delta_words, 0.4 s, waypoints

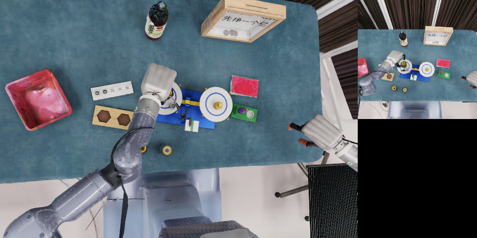R 622 744 -10, -18 97 -19, -72 0 70, 50, tips -15 90 130, -26 137 140, -29 76 89, -43 78 74, -58 79 61. L 151 746 127, 45 88 -16, 35 0 94, 47, tips 8 89 127, 26 129 145, 23 80 76, 40 82 68, 57 81 60. Camera 894, 25 97 5, 97 -25 0

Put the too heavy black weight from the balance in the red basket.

R tipaway 0 open 3t500501499i500500500 L right 3 down 7 tipaway 2 cw 1 tipleft 6 open 6t500500500i500500500
